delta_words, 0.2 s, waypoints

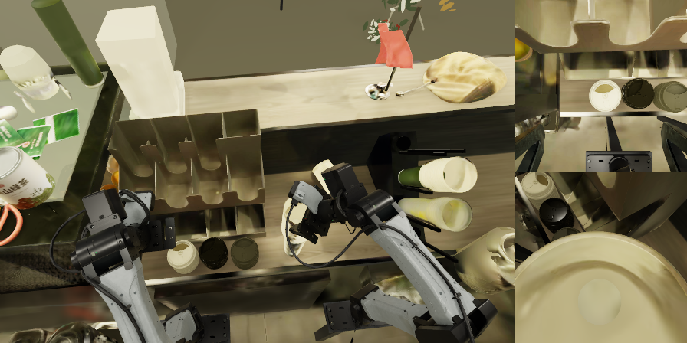R 97 692 333, -58 77 26, 42 0 91, 92. L -275 637 266, -6 87 49, 99 2 10, 98. Camera 962, -2 82 57, 100 2 0

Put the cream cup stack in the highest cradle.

R left 2 up 19 away 9 tipaway 1 close 22
